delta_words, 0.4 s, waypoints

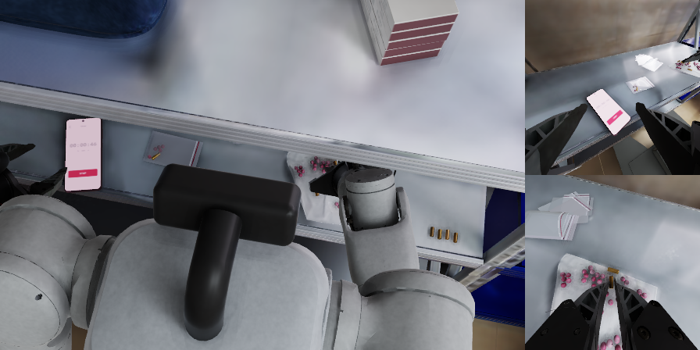R 149 1219 454, -12 83 55, 98 1 20, 13. L -390 1093 422, 46 59 66, 82 0 -57, 82. Camera 1232, 0 94 34, 100 0 0

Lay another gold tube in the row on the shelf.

R down 2 tipaway 0 close 1
